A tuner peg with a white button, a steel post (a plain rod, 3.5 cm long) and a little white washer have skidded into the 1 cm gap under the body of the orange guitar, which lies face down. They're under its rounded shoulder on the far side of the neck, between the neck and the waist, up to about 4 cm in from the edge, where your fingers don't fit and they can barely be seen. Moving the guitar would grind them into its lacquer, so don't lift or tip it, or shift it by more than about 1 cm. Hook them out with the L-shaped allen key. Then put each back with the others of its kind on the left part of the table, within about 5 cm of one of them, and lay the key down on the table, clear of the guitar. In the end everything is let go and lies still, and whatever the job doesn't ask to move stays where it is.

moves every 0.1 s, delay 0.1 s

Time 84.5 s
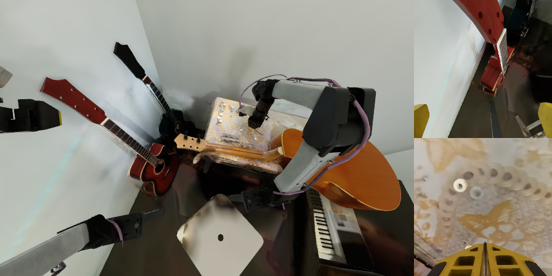C562 R578632341510599494562499578002 L402568289488589543598506516094

R538511513492526496498
R539510510492526496498
R539509506494526497498
R539508503496526499498
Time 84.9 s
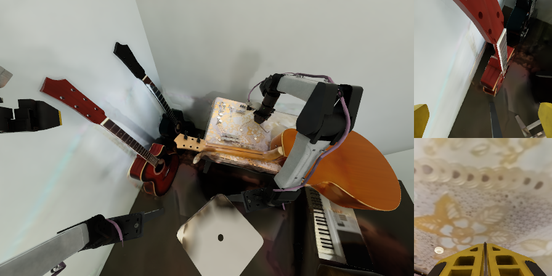C562 R590632348511599489580498559002 L402568289488589543598506516094

R540507500499525501498
R540506501501525502498
R540506501503525503498
R538506502504524504498
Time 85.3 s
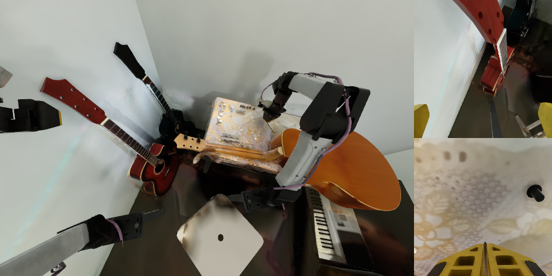C562 R604631350510599490593495537002 L402568289488589543598506516094

R537507503505524505498
R534508505506523505498
R525509505504517505498
R520510506504515505498
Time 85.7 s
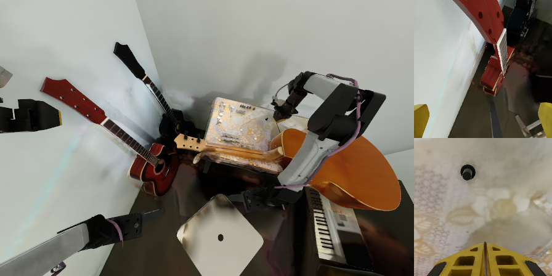C562 R617629349506600494599495514002 L402568289488589543598506516094

R517511507504513504498
R516511506504512504498
R517511505504511504498
R515511506503509503498
